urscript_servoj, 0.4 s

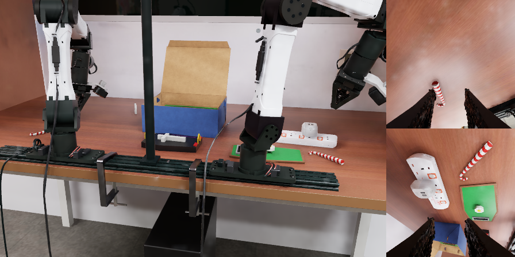R joints -61 96 81 -82 -23 42, 187 -458 162, 29 28 -91, -93 29 -21, 32. L joints 18 103 72 -69 -9 63, 257 361 74, -21 9 -97, -71 -70 9, 32. Camera -749 -257 367, 93 19 -31, 20 -98 1
servoj([-1.0723, 1.6739, 1.4211, -1.4349, -0.4014, 0.7301]) # right
rq_move(162) # right
servoj([0.3094, 1.7973, 1.2549, -1.2011, -0.1488, 1.1080]) # left
rq_move(164) # left

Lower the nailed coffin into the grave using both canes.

servoj([-1.2276, 1.7391, 1.2917, -1.3130, -0.3680, 0.9229]) # right
rq_move(161) # right
servoj([0.3368, 1.8771, 1.3425, -1.2384, -0.2845, 1.0049]) # left
rq_move(162) # left
